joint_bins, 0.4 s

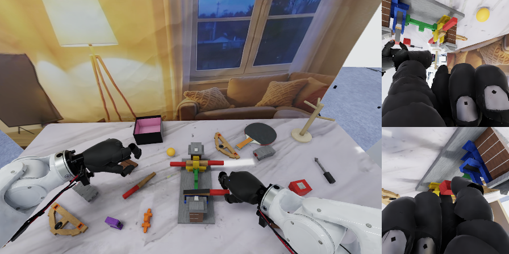R joints -39 -26 -6 -114 -9 17 -15, 396 -107 110, 0 51 -86, -100 3 2, 11, tips -50 -119 188, -39 -137 194, -50 -116 104, -25 -109 113, -14 -106 107. L joints 83 -44 -75 -89 42 -49 0, 450 168 198, -4 -76 -65, 85 -36 38, 20, tips -18 124 206, -7 139 204, -23 116 122, -2 109 119, 11 106 112. Camera 164 -9 619, 72 1 -69, 0 -100 -2

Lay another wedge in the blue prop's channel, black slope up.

125 125 127 133 127 127 125 0 128 128 128 128 128 128 128 128 128 128 128 128 128 128 128 128 128 128 128 128 128 128 60 128 128 128 128 128 128 128 128 128 128 128 128 128 128 128
